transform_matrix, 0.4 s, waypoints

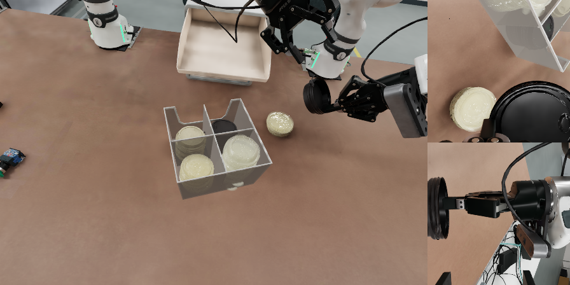R 524 193 362, 42 74 -53, 27 46 85, 67. L 518 308 215, -31 -54 -78, -27 -74 62, 1. Camera 932 5 567, -59 2 -81, -9 99 9
right matrix: -0.868 0.269 0.418 0.524 0.497 0.458 0.737 0.193 0.007 0.847 -0.531 0.362; gripper: 0.067
left matrix: 0.909 -0.273 -0.314 0.518 -0.407 -0.736 -0.541 0.308 -0.083 0.620 -0.780 0.215; gripper: 0.001

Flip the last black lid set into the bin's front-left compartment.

right matrix: -0.873 0.271 0.406 0.521 0.488 0.476 0.731 0.203 0.005 0.837 -0.548 0.346
left matrix: 0.876 -0.240 -0.418 0.572 -0.482 -0.440 -0.758 0.290 -0.002 0.865 -0.501 0.259; gripper: 0.000
